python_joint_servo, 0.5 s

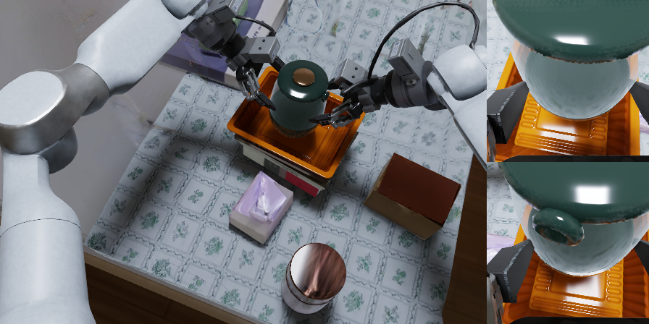R joints 25 75 -72 47 60 -10 -59, 634 104 258, 0 74 -68, 100 0 0, 86. L joints -21 -53 60 -45 -48 -2 78, 634 178 259, 1 -73 -68, -100 -2 0, 88. Camera 101 55 1010, 42 17 -89, 37 -93 0
right.servo_j([0.441, 1.309, -1.257, 0.816, 1.041, -0.179, -1.022])
right.gripper.move(0.086)
left.servo_j([-0.370, -0.924, 1.049, -0.783, -0.833, -0.036, 1.368])
left.gripper.move(0.088)

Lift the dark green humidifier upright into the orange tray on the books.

right.servo_j([0.358, 1.342, -1.217, 0.744, 0.983, -0.125, -1.026])
right.gripper.move(0.080)
left.servo_j([-0.326, -0.974, 1.109, -0.719, -0.882, -0.116, 1.332])
left.gripper.move(0.078)
